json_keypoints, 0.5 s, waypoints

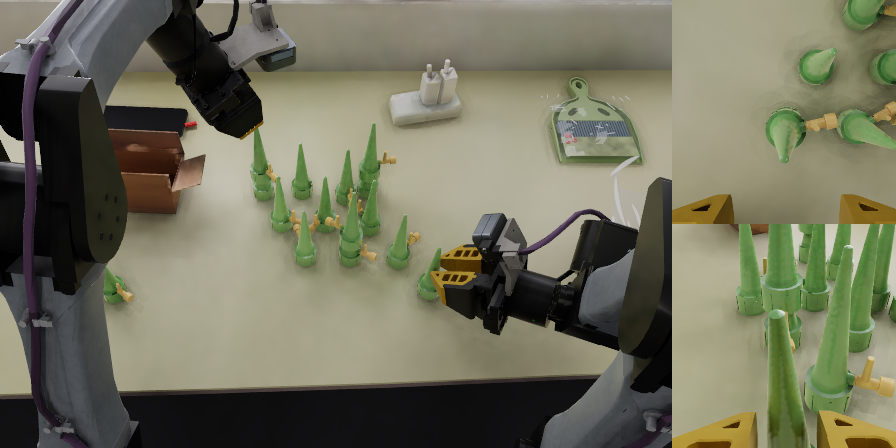R 268 -141 68, 47 85 -24, 87 -49 -2, 16. L 429 106 167, 18 -34 -92, -86 -51 2, 34. Camera -118 3 705, 58 -2 -81, 0 -100 2
{"right": {"points": [211.7, -243.0, 97.0, 252.3, -132.3, 68.3, 284.1, -150.1, 67.6]}, "left": {"points": [406.9, 146.9, 278.2, 405.8, 92.7, 167.9, 452.0, 120.1, 167.0]}}

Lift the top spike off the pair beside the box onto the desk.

{"right": {"points": [210.5, -242.4, 96.9, 241.3, -125.9, 68.0, 295.0, -156.5, 67.9]}, "left": {"points": [407.4, 146.8, 279.8, 406.9, 92.6, 169.4, 453.0, 120.0, 168.8]}}
